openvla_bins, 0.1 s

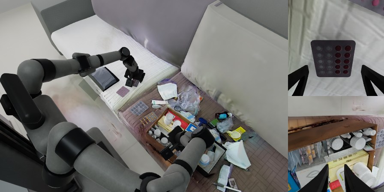R 129 207 904, -28 29 92, -62 -78 5, 22. L -58 -107 1316, 3 48 88, -95 -27 18, 77. Camera 1042, 0 -55 -83

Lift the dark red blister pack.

122 121 124 131 127 132 69 128 128 129 128 128 128 221
